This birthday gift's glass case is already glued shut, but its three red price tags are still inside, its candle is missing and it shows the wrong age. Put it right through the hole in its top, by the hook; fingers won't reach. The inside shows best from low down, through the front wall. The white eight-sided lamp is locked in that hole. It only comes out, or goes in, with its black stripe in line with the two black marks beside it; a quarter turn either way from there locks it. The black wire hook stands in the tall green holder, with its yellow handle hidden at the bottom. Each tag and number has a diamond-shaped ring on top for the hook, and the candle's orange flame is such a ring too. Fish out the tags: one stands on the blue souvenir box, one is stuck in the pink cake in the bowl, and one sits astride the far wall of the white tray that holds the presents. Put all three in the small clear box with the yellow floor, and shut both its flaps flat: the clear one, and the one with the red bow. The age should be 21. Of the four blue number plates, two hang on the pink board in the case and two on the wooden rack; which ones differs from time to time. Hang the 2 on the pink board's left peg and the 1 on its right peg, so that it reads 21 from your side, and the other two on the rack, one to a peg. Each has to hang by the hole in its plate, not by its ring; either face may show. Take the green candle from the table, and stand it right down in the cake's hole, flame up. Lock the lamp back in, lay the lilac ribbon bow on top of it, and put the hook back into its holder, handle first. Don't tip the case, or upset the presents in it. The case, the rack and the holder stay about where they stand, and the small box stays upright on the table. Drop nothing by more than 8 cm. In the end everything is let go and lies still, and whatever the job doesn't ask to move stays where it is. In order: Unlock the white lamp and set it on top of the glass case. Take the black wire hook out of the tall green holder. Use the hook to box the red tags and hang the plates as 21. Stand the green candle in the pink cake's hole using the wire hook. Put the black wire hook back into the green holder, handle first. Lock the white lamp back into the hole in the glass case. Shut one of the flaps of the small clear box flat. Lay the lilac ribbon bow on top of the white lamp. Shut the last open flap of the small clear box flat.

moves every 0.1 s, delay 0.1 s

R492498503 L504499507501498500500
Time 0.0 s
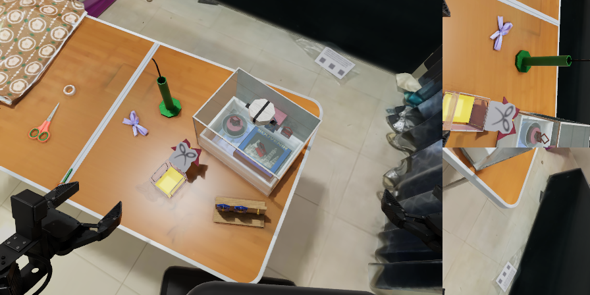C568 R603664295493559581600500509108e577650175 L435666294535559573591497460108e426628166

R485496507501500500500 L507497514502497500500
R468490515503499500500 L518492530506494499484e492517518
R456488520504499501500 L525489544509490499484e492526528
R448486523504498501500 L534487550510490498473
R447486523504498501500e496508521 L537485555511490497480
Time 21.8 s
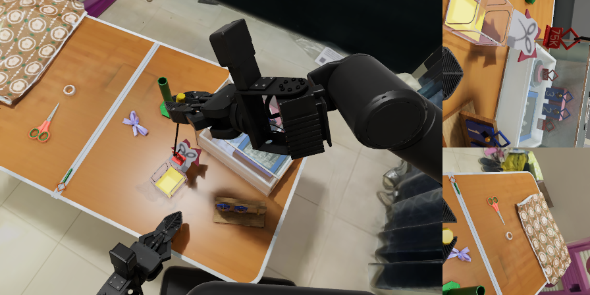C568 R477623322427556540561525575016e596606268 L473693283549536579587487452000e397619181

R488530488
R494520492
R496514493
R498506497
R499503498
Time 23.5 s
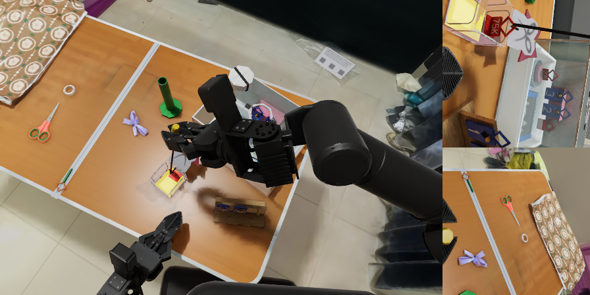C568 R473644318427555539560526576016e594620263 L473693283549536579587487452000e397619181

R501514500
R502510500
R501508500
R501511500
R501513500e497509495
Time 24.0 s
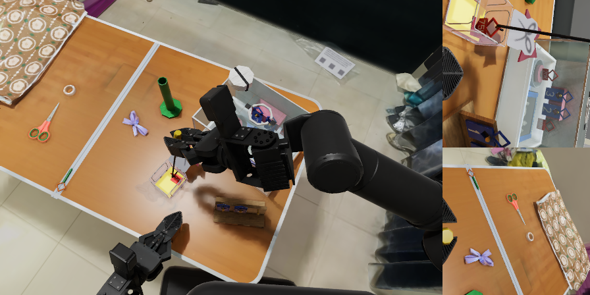C568 R473650318426555539560526576016e594623261 L473693283549536579587487452000e397619181

R502513501e497509495
R496508496
R492504491
R489501487
R489501486
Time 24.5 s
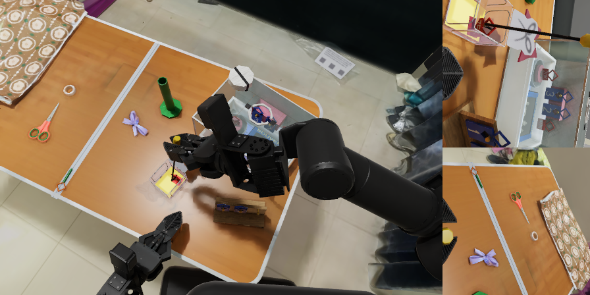C568 R471654316427556540561526575016e593626259 L473693283549536579587487452000e397619181

R493501491
R497501496
hold
hold
R500491500
R500482500
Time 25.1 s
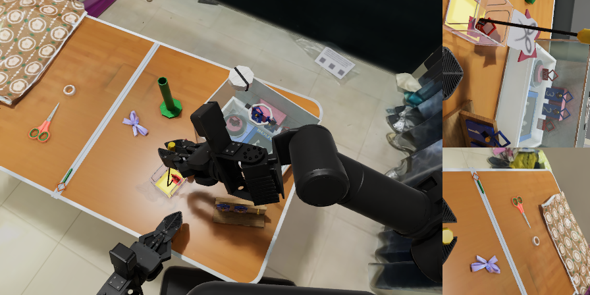C568 R469654313427556539560526575016e592627259 L473693283549536579587487452000e397619181

R500461502
R500447502501500500490
R506441507504500498490
R514445510506500495490e497472518
R521451512508500493490e501470515
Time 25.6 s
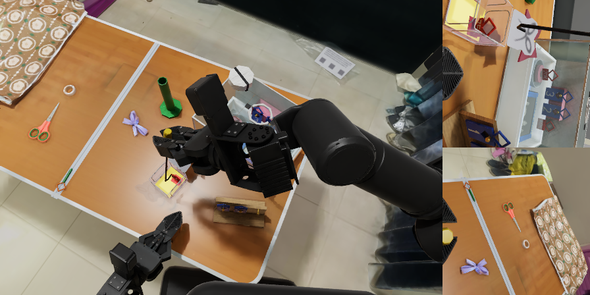C568 R471634313428558539561524576016e591618266 L473693283549536579587487452000e397619181

R524456514508500493490
R527460515509500492490
R528461515509501492490
R532468517507501493490
R537474521506500495490
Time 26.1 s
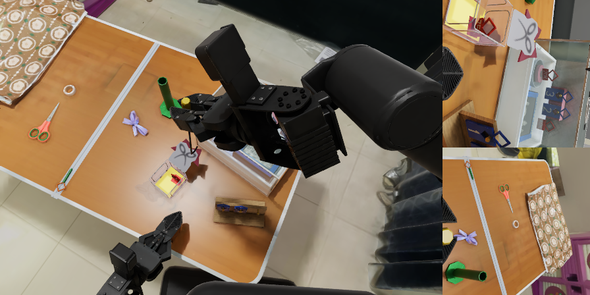C568 R483615318436561546562506578016e594603271 L473693283549536579587487452000e397619181

R545485527504501497490
R550494530
R552499531
R552500530
R548501527
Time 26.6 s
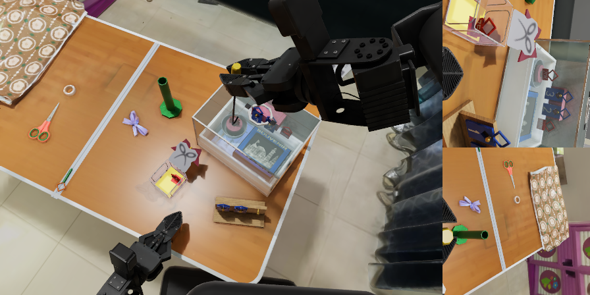C568 R506610332438562549561500579016e604598266 L473693283549536579587487452000e397619181

R543503524
R526519514e518501483
R513534506e515509482
R509546496
R509546492
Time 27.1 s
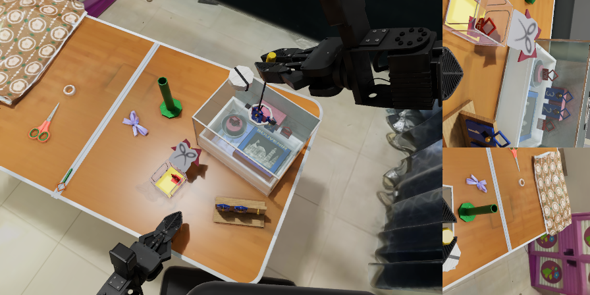C568 R520618341438561550563499578016e611599259 L473693283549536579587487452000e397619181

R504533501492500496490
R498521511486500493490
R490507519487499491490
R488509518488499488490
R487514515489499486490
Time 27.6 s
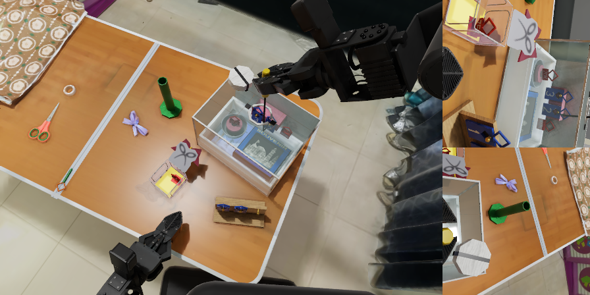C568 R519633344446576537562506578016e604597266 L473693283549536579587487452000e397619181

R488517511489499485490e457460529
R491522505493500483490e462466521
R497524502498500480490
R500526495503500483490
R502524492507500486490
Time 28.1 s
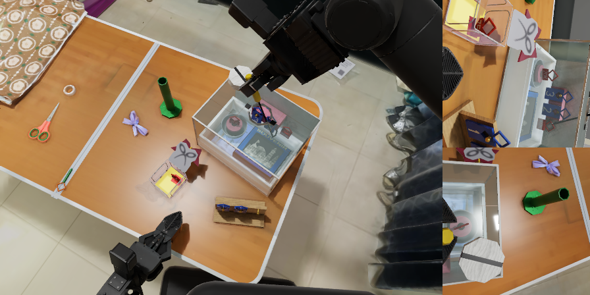C568 R515644347472592528563495578016e584585278 L473693283549536579587487452000e397619181

R504521489508500492490e508511497
R502514490509499496490e518505493
R508507496506500496490
R503503498
hold
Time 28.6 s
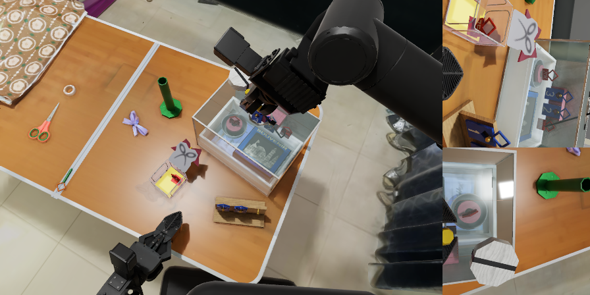C568 R517651344483590540561478576016e586590277 L473693283549536579587487452000e397619181

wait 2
R500500499501500499490
R500501499503500498490
R499502498506500496490
R499502496508500494490e503489500
R495501496507499493490e497482502
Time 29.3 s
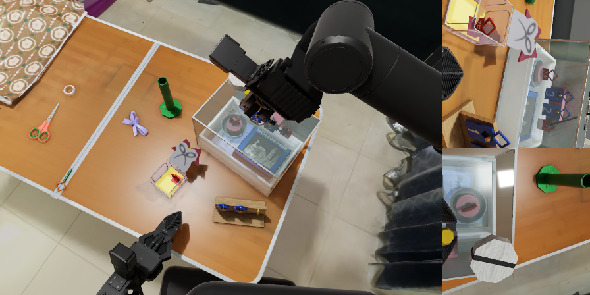C568 R516652343486588546561470574016e586590277 L473693283549536579587487452000e397619181

R498497500507500490490
R492495501504501491490
R489495501502502491490
R490494504503503490490e469477508
R489496504503503490490e466476507
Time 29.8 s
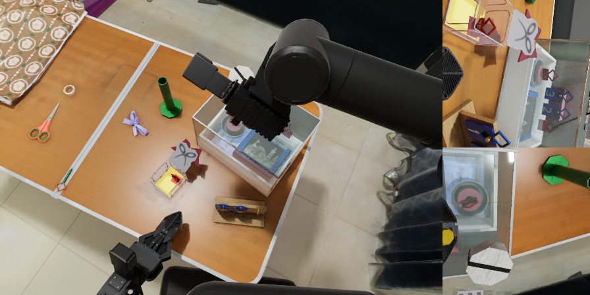C568 R512651342501585553556456570016e578584279 L473693283549536579587487452000e397619181

R494495505503503491490
R495497504502502493490
R498498503501501496490
R500498502
R502497502
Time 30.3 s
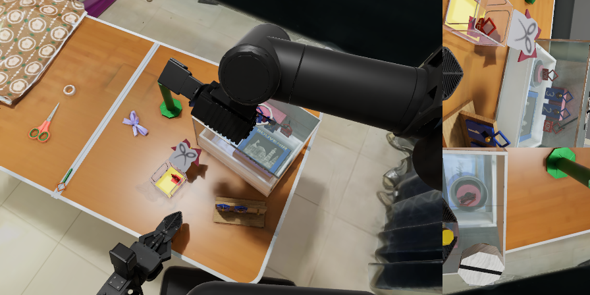C568 R509651342511582556553448567016e567578281 L473693283549536579587487452000e397619181

R502497501
R502498501
R501498502
R501498502
R501498501
R501498501
R501498501
R501498501
R501498501
R501498501
hold
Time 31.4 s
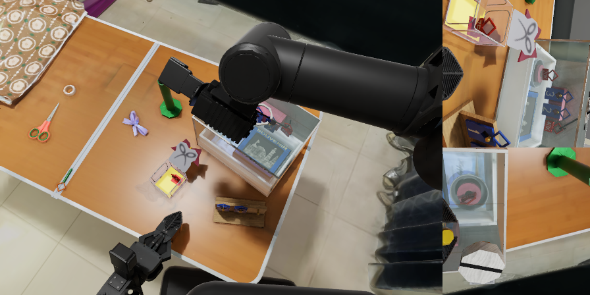C568 R509650343512582556553447566016e566577281 L473693283549536579587487452000e397619181

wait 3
R500500501501501500490
R499499501
R497498502497501501490
R496496504493501503490
R498492508490501507490
